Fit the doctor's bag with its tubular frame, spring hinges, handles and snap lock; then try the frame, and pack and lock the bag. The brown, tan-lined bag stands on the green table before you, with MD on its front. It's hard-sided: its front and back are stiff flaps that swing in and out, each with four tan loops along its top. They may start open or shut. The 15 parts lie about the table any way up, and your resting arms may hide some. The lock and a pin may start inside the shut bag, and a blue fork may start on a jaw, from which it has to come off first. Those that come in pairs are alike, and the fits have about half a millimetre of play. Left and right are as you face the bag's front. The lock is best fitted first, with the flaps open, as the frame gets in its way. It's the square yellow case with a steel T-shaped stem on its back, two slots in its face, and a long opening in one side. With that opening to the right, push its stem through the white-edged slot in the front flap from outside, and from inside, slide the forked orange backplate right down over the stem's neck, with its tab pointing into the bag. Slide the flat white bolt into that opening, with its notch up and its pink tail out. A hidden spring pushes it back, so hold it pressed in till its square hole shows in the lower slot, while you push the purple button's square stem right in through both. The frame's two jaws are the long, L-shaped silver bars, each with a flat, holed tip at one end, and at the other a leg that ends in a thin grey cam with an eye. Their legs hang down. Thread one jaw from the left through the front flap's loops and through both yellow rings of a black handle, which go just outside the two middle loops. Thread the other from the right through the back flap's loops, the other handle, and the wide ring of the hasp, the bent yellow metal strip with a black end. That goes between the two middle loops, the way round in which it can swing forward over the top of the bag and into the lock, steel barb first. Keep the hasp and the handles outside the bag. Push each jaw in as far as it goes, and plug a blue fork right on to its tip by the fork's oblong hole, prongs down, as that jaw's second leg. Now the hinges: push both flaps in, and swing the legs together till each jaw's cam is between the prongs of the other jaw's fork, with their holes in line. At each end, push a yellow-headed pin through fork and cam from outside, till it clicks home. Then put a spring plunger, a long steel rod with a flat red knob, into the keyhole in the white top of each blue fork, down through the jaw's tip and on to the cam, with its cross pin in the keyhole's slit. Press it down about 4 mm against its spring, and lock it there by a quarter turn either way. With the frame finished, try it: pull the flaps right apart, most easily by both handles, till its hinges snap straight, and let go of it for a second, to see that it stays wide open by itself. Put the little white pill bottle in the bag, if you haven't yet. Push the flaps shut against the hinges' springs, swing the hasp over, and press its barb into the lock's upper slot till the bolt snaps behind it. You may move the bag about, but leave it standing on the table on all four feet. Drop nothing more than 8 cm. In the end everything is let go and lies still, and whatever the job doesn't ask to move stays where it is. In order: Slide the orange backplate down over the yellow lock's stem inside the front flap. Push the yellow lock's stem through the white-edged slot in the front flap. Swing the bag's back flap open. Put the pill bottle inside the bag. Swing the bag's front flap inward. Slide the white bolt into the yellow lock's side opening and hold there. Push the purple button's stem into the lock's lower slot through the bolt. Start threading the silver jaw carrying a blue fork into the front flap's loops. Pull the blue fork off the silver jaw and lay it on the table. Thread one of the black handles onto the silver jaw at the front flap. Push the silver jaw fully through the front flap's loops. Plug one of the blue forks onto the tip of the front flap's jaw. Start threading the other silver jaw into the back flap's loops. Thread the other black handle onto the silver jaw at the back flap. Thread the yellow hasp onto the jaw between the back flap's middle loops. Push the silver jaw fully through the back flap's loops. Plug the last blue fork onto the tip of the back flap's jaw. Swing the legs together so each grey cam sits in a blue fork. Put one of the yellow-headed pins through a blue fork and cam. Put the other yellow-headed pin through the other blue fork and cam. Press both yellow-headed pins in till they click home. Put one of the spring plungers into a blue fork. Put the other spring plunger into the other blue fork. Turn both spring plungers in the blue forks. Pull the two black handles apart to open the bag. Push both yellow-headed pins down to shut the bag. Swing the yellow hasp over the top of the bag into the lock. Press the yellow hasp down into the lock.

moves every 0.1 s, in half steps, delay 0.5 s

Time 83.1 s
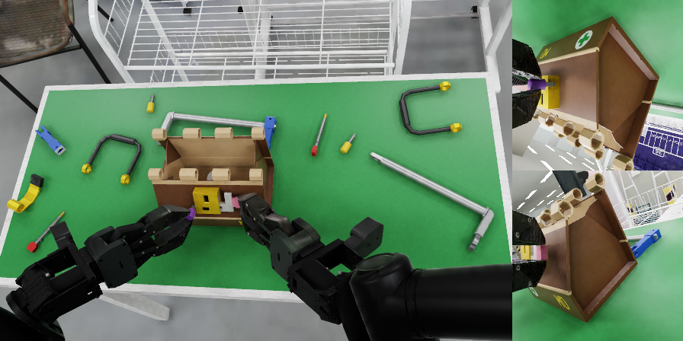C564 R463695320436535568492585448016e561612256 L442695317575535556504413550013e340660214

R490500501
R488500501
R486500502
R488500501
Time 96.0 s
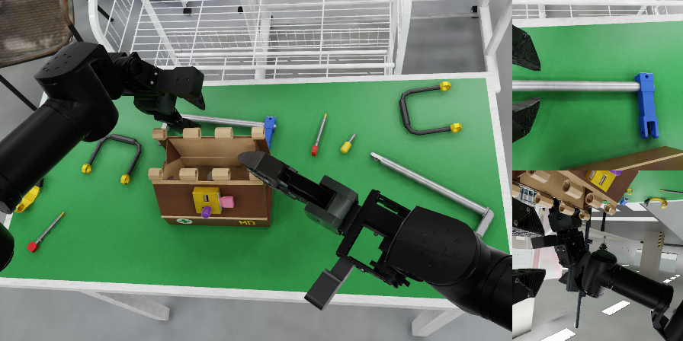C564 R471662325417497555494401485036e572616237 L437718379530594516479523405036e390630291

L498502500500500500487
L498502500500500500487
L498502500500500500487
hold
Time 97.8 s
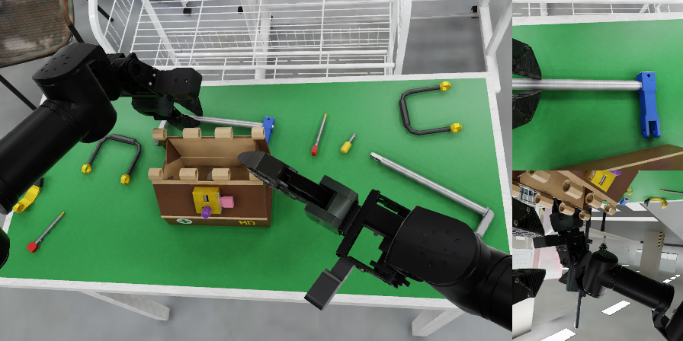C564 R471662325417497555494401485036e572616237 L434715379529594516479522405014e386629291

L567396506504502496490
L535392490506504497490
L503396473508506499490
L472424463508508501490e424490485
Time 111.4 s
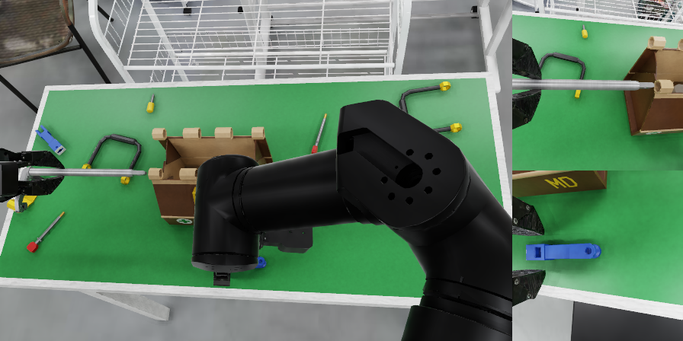C564 R451719300476597501499500400039e525602280 L382687338532586540492544411014e319609241

R534426518502510504494
R551454524502516504494
R562468527504520502495
R538482516502512500500
R538486518502512500500e536502482
R553486524502518502500e549504474
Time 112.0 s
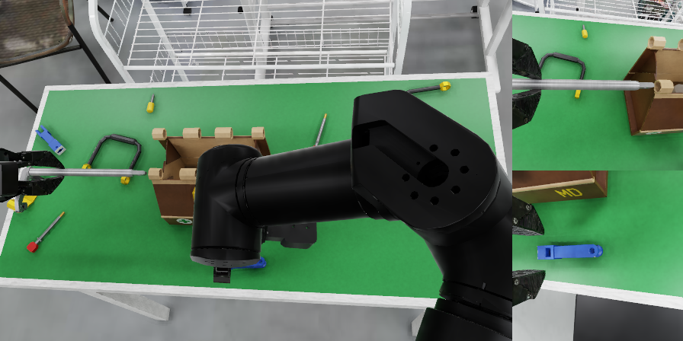C564 R454708301474597501495500400039e530597278 L382687338532586540492544411014e319609241

R564482533504522504500
R540486520502514502500
R543490521502514502500
R556490530504520502500
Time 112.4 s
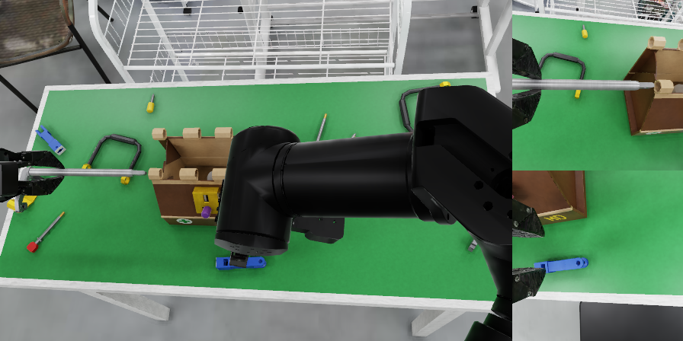C564 R464704305474597505485501401034e539594273 L382687339532586540492544411014e319609241

R567490539504526504500
R543494523502516502500
R543496525504516502500
R552496534504522502500
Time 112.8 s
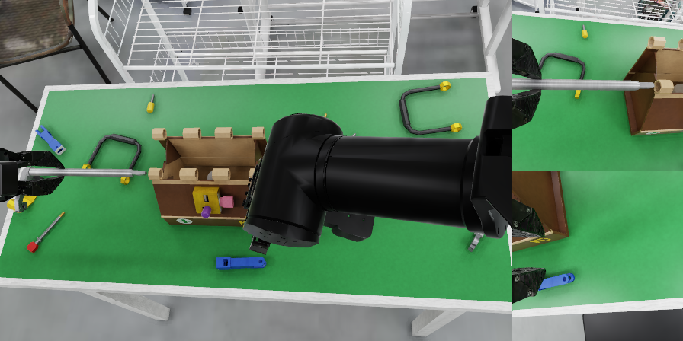C564 R473701310474596510474503404034e546594269 L382687339532586540492544411014e319609241

R563496539504526504500
R561498539504528504500
R563500541504528504500
R559502540504526504500
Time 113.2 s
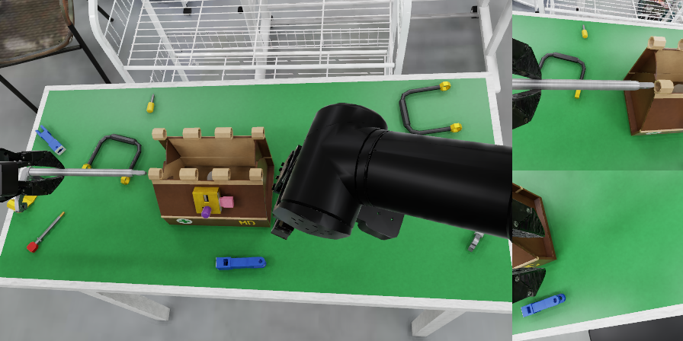C564 R484699316474595517460505409034e553594264 L382687339532586540492544411014e319609241

R559504540504526504500e520522482
R559506542504528504500e516524484
R555504540504526504500
R553506540504526504500
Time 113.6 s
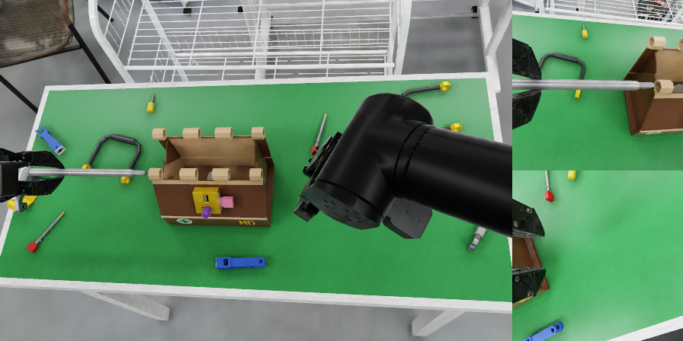C564 R496699324476594525443507418034e558596259 L382687339532586540492544411014e319609241

R555510544504528504500
R551510540504526504500
R551510542504526504500
R554512546506530503500
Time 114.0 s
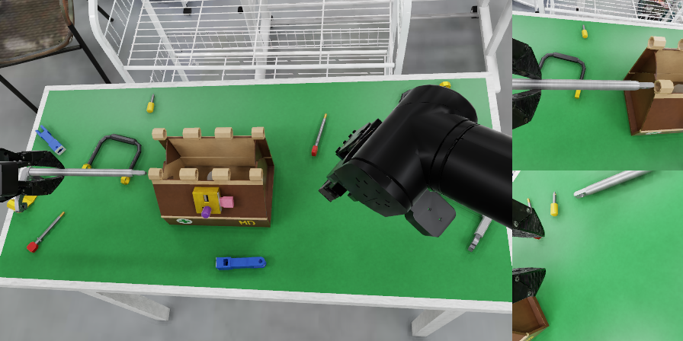C564 R508700332479593531429508430034e561599256 L382687339532586540492544411014e319609241

R547510539506526501500
R545512539504526504500
R548512549504530504500
R541512540504524502500
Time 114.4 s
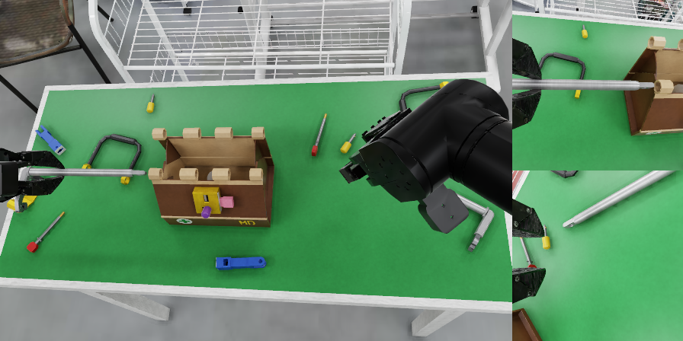C564 R518702340483591538417507445034e562602256 L382687339532586540492544411014e319609241

R537510538504522504500e493524507
R537510540504524504500
R535510538504524504500
R519506524504514502500
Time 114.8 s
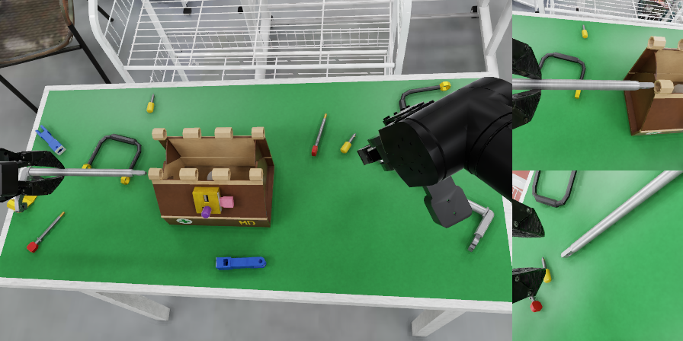C564 R528704349490590543407507464034e561605257 L382687339532586540492544411014e319609241

R518504520502512502500
R514504520502512502500
R517502522504512500500
R514502517502510502500
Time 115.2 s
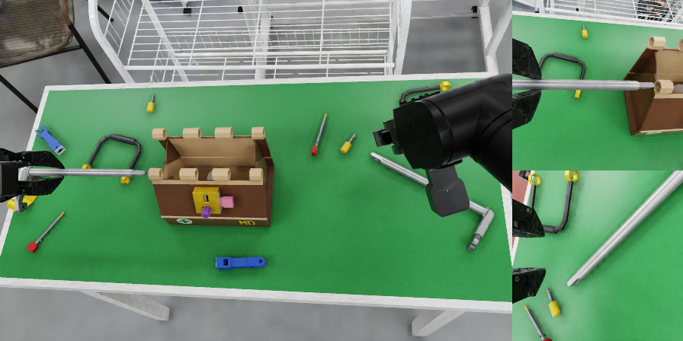C564 R535706356495588547402506479034e559609259 L382687339532586540492544411014e319609241

R512502515502508502500
R510502515502508502500
R510502513502508500500
R510500513502508500500
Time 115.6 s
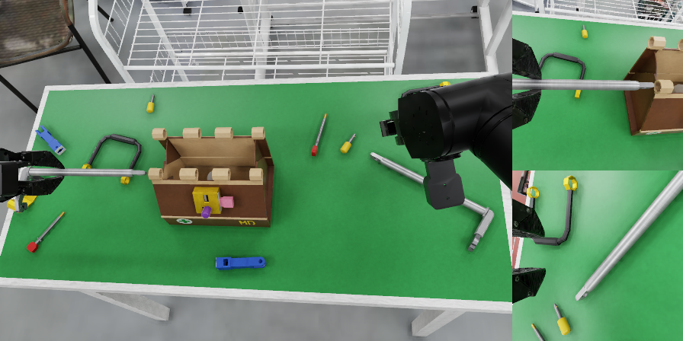C564 R538707360499587549401506487034e558611260 L382687339532586540492544411014e319609241

R507500511502506502500
R505500507
hold
hold
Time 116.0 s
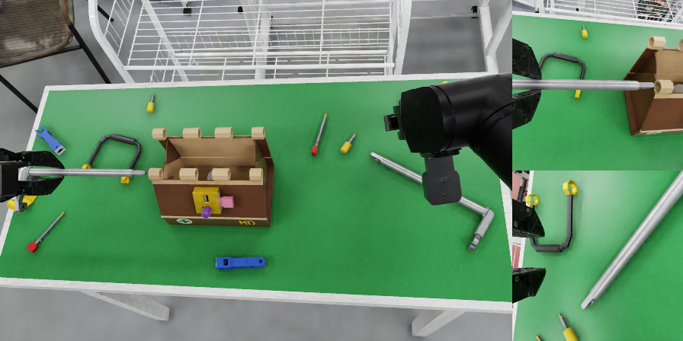C564 R540708362501587549400505493034e556612261 L382687339532586540492544411014e319609241

hold
hold
hold
hold
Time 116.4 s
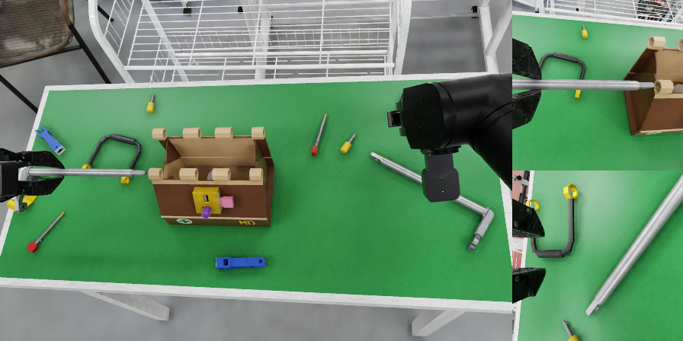C564 R542708363502587550400505495034e555613262 L382687339532586540492544411014e319609241

R499516506
R499530510
R502530504
R508526501
R504522504
R502522504
R504520504
R506518501
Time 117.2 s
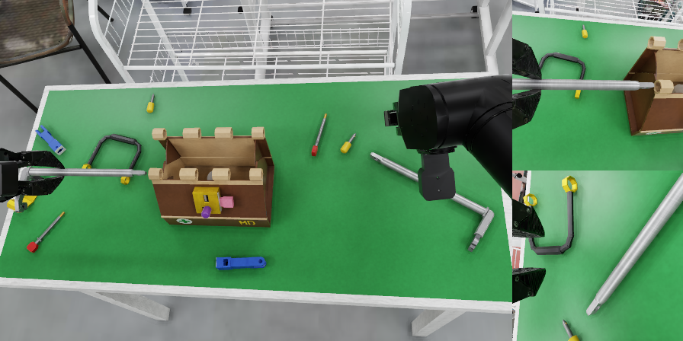C564 R541712365501586550400504495034e554614263 L382687339532586540492544411014e319609241

R506512499
R504512500
R504514502
R504514500
